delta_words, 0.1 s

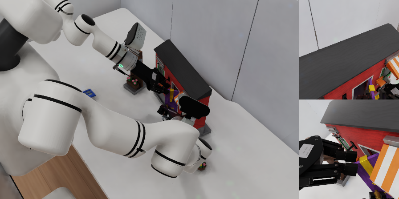R 57 898 791, -19 46 87, 86 50 -7, 12. L 53 818 809, 76 64 -12, -15 -1 -99, 22. Camera 989, 0 73 68, 100 0 0

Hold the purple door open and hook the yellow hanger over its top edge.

R right 0 tipaway 0 close 7 L left 23 up 8 away 14 tipaway 0 open 1
